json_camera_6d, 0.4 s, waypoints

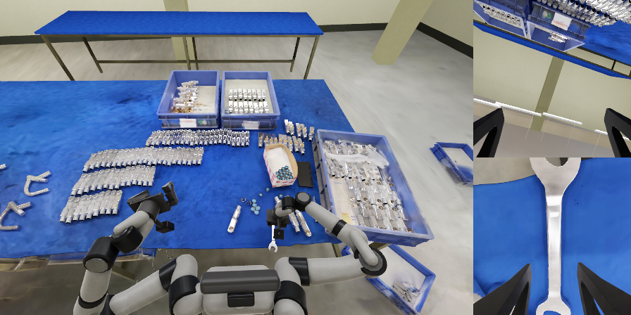R 187 337 984, -3 74 67, -99 -10 6, 41. L -258 104 666, -5 -48 88, -94 33 13, 89. Camera 1013, 2 -63 -77
{"right": {"position": [0.187, 0.337, 0.984], "rotation": [-0.111, 0.667, -0.737, -0.993, -0.097, 0.062], "gripper": 0.041}, "left": {"position": [-0.258, 0.104, 0.666], "rotation": [0.347, 0.816, 0.463, -0.937, 0.327, 0.125], "gripper": 0.089}}

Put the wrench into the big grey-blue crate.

{"right": {"position": [0.185, 0.359, 1.008], "rotation": [-0.118, 0.668, -0.735, -0.992, -0.107, 0.063], "gripper": 0.042}, "left": {"position": [-0.258, 0.104, 0.666], "rotation": [0.347, 0.816, 0.463, -0.937, 0.327, 0.125], "gripper": 0.089}}
